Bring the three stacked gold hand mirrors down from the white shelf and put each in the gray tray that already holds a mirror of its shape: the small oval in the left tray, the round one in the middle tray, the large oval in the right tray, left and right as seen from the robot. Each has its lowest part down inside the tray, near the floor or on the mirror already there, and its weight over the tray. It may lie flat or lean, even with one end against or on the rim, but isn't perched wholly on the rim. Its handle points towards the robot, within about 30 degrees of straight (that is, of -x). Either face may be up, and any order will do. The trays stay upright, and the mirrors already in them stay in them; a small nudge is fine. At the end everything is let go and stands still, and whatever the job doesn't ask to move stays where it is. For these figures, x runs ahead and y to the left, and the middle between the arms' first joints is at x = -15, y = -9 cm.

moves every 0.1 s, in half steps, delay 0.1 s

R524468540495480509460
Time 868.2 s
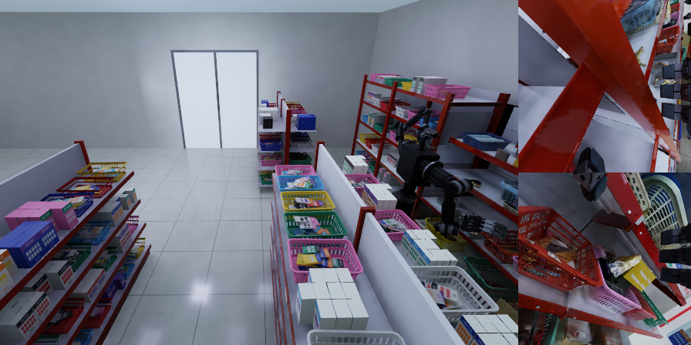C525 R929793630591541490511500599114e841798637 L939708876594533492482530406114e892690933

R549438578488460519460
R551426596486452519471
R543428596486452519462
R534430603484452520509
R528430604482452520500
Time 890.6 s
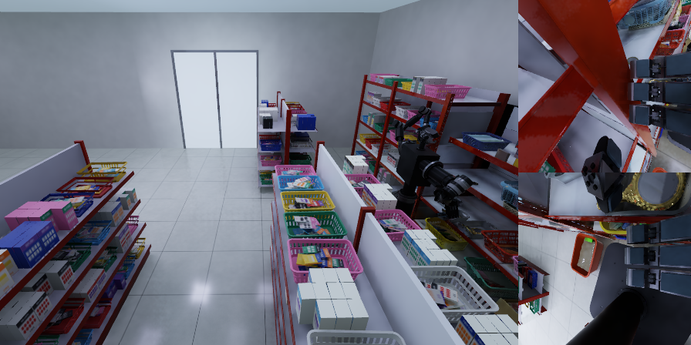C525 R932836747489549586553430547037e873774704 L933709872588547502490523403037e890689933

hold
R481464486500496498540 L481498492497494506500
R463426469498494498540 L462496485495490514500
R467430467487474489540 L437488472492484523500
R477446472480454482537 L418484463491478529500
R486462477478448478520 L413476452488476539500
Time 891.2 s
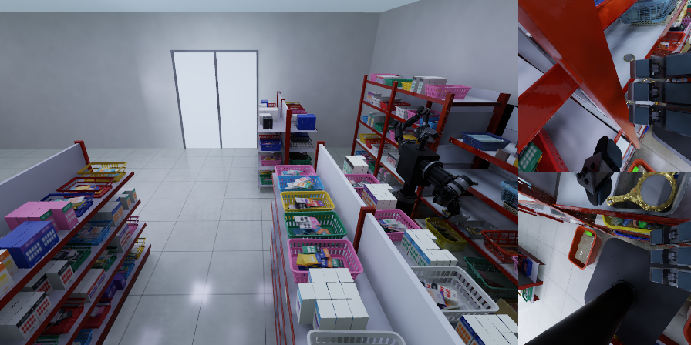C525 R926823742479555581542430558103e870778701 L923708868580559510498519402037e887689933

R492470481478448478500 L416472444486472547500
R496478482478448478500e514530458 L416466440487472551500
R501484486478448478500e522530454 L412462442489472551500
R501490488478446480500 L412456442491474553500
R501490490478446480500 L412450442489476553500
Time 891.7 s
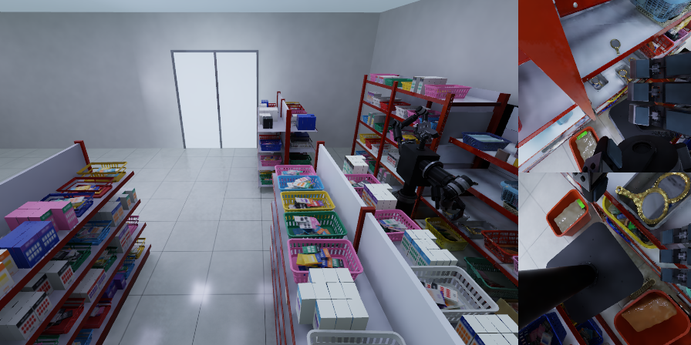C525 R924817737458575551494442581114e871786691 L900699854541589519517512402037e880687934

R503494490478446478500 L416448444489476553500
R505496491478446478500 L419446447491478555500
R505500491478446480500 L425444447491478555500
R505502493478448480500e479528446 L431444446489478553500
R506504495478446478500e468530443 L439444449489476553500
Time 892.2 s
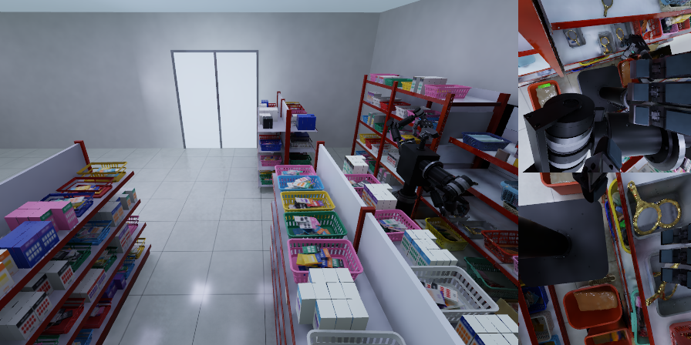C525 R924815735458590511444464575114e874792677 L879685839488598514531517407037e871686934

R506506497480446478500 L445446451489476555500
R508510499478446480500 L459452452485476554500
R508514499476446480500e493518428 L469456453483474552500
R508516501478446480500e485516425 L484464457483472550500
R506520501480446480500 L496472462481472550500
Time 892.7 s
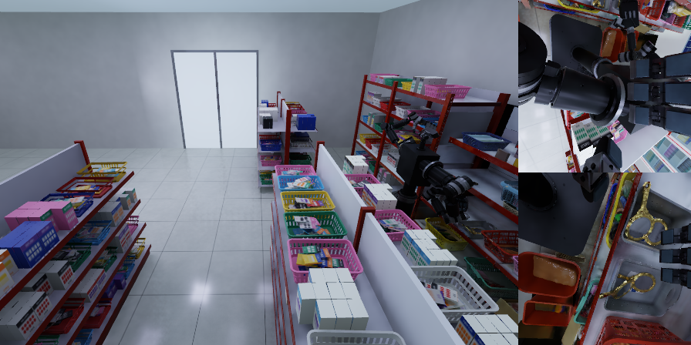C525 R926818735480595475409491541114e871797660 L867672827440580494541524412037e855692935

R509526505478446480500 L513486469476470548500
R509532511476446480500e507500429 L526496473474468545500
R510544521485462485500e484504461 L519500486486480523500
R507556529493478493500 L506500497496494504500
R505550528496490496500
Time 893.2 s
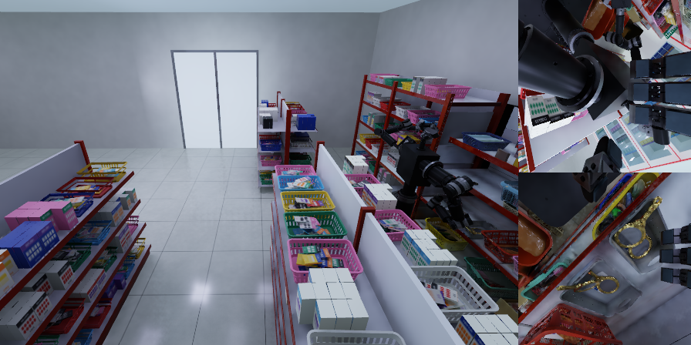C525 R928826740509590458401510499114e872798645 L870670820421553467551526418037e838703933

R500536526e464508521
R499518514e467508517
R497506506
hold
hold
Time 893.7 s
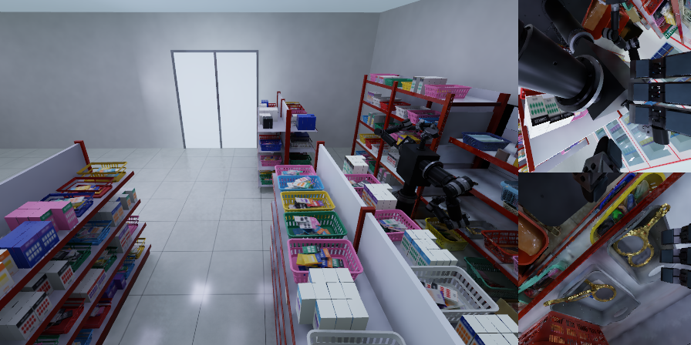C525 R928833743511589456401511496114e867799646 L870670820421553467552526418037e838703933

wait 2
R506518495513498493500
R511534491525496484500
R518542482524494478500e483498443
R517542486526494477500e478498460
R515542489520496480500
R513538493516496482500
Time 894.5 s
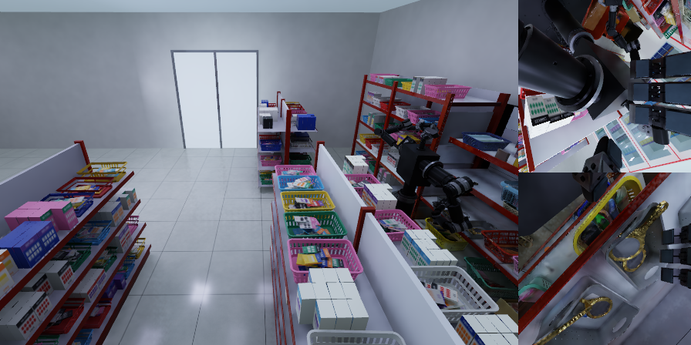C525 R931841743524595481403524498114e865799636 L870670820421553467552526418037e838703933

R506530497509496489500
R502524498499496494500
R500514500
Re490502501
hold
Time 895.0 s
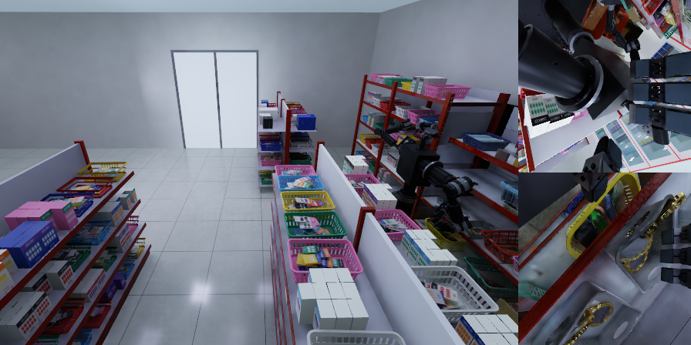C525 R932847742531594486405530497114e865799636 L870670820421553467552526418037e838703933

hold
hold
hold
R496504502
R493508507
R489508509
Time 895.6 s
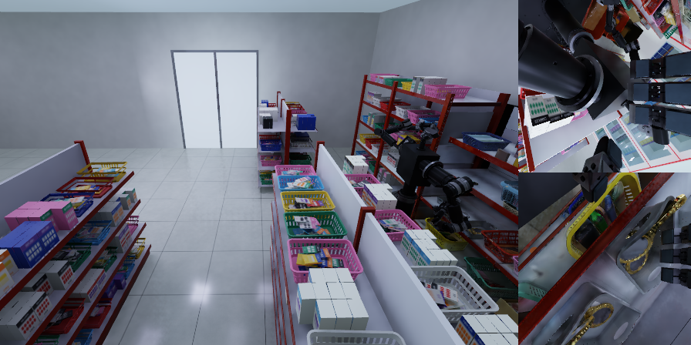C525 R932848742531594486405530497114e863799637 L870670820421553467551526418037e838703933

R489510509e471504511
R486508505e465504507
R484504500
R486500495500496502500
R489500491500494502500
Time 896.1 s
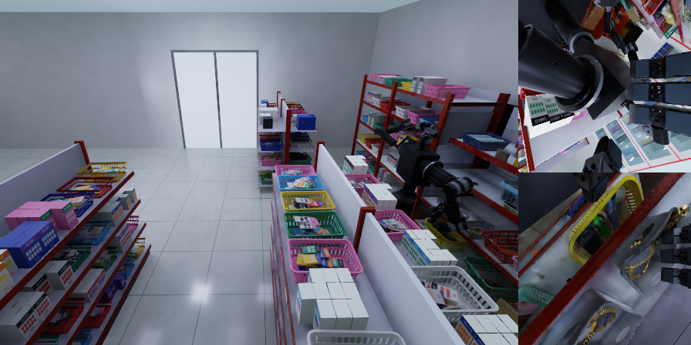C525 R928850743530594487405530496114e858800638 L870670820421553467551526418037e838703933

R493500485500490500500e483498473
R494498482500488500500e485496469
R498498476496488498500
R498496478498488498500
R500494476500486500500
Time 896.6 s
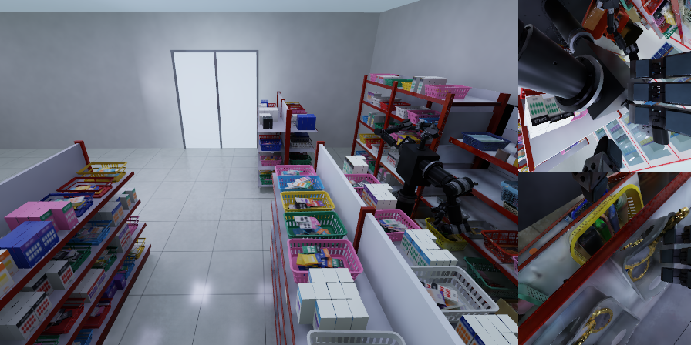C525 R927849740531594490405530488114e858799631 L870670820421553467551526418037e838703933

R502494476500484500500
R504498484498492498500e500494478
R503500494e484502498
R496504498
hold
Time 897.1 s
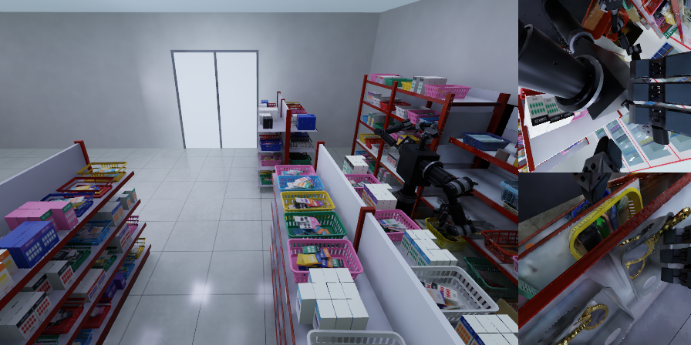C525 R928847736533594492407531480114e861797624 L870670820421553467551526418037e838703933

hold
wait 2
R500498500
R500494500
R500492496500496500500
R501492492500494500500
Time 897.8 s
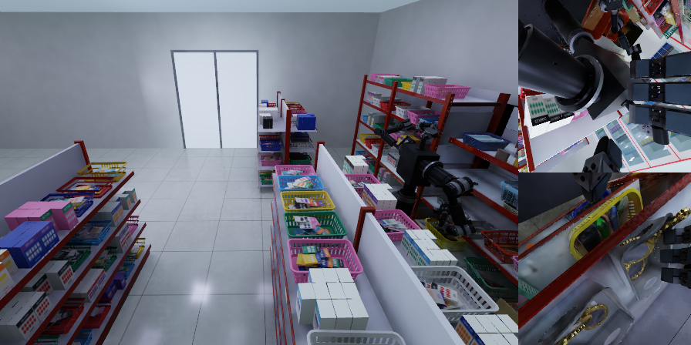C525 R927847736533594492407530480114e861797624 L870670820421553467552526418037e838703933

R501494488500492500500e492496483
R499494488500492500500e488496483
R500496484498492498500
R500494484498492500500
R503494486498492498500
